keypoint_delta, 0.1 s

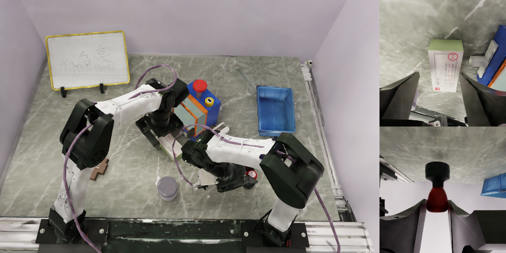R 220 851 335, 57 82 4, -13 4 99, 35. L -54 886 479, -11 99 9, 75 2 66, 71. Camera 938, 3 86 52, 100 -4 0

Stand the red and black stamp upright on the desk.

R496519501495503521499499494 L498493492525488510532510518
